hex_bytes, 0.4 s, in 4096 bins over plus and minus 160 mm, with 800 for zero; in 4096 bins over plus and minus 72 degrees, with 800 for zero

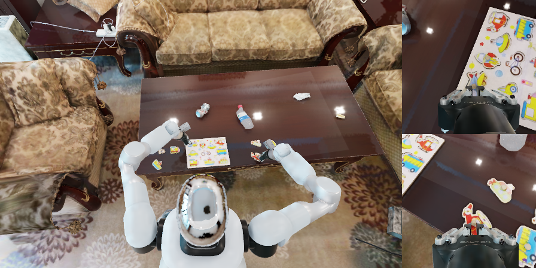R 369 1410 631, -22 92 32, 82 0 57, 11. L -78 1405 734, 36 92 17, 44 -1 -90, 11. Camera 1929, -1 87 50, 100 1 0

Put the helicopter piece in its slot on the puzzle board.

800800800800800800FFF8147F08028037FD804FFF
